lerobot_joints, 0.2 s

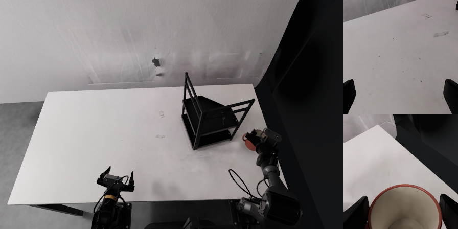R joints -18 77 -27 11 -14 7, 328 -422 144, 78 -35 -52, -50 -84 -19, 80. L joints -8 3 2 -1 26 5, 171 276 140, 91 -11 -40, -21 -96 -20, 100. Camera -97 26 1062, 53 0 -85, -3 -100 -2
{"right_j1.pos": -18.2, "right_j2.pos": 76.7, "right_j3.pos": -27.2, "right_j4.pos": 10.9, "right_j5.pos": -13.8, "right_j6.pos": 7.0, "right_grip.pos": 80, "left_j1.pos": -8.1, "left_j2.pos": 2.6, "left_j3.pos": 1.7, "left_j4.pos": -0.7, "left_j5.pos": 25.6, "left_j6.pos": 4.9, "left_grip.pos": 100}

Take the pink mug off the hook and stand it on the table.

{"right_j1.pos": -23.4, "right_j2.pos": 89.0, "right_j3.pos": -21.7, "right_j4.pos": 1.5, "right_j5.pos": -41.0, "right_j6.pos": 5.5, "right_grip.pos": 64, "left_j1.pos": -8.1, "left_j2.pos": 2.6, "left_j3.pos": 1.7, "left_j4.pos": -0.7, "left_j5.pos": 25.6, "left_j6.pos": 4.9, "left_grip.pos": 100}
